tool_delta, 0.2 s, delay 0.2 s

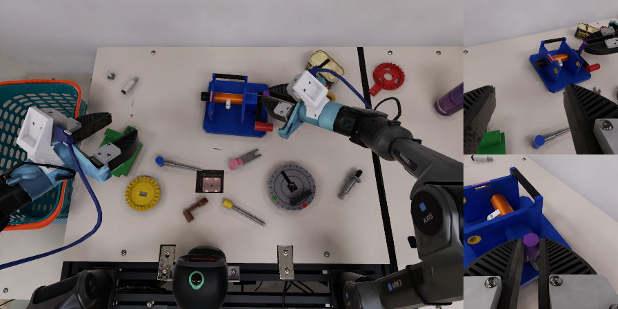R 88 602 328, -70 47 53, 58 -5 81, 14. L -225 492 202, 57 44 70, 81 -19 -55, 67. Camera 685, -1 96 29, 100 1 0

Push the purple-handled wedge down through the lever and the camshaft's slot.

R498500501500501500486 L500500500500500500501
